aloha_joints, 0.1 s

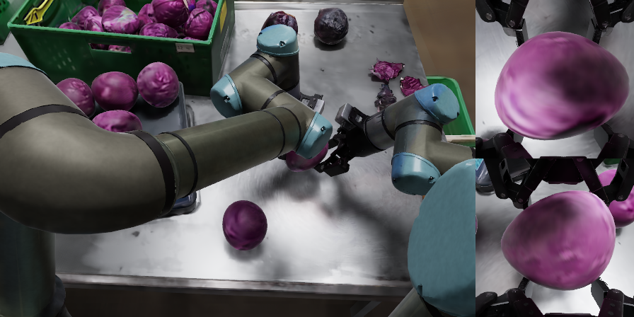R joints 76 -81 126 -139 -57 99, 509 -141 104, 19 51 -84, 93 -36 0, 70. L joints 48 -63 93 -124 -99 -110, 539 -57 106, -6 -15 -99, -93 36 1, 81. Camera -6 15 859, 55 6 -83, 6 -100 -3
[0.836, -1.107, 1.632, -2.160, -1.725, -1.928, 0.92, 1.331, -1.416, 2.202, -2.432, -0.995, 1.725, 0.80]

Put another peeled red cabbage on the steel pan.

[0.852, -1.136, 1.654, -2.163, -1.730, -1.938, 0.91, 1.365, -1.410, 2.178, -2.420, -0.986, 1.727, 0.79]
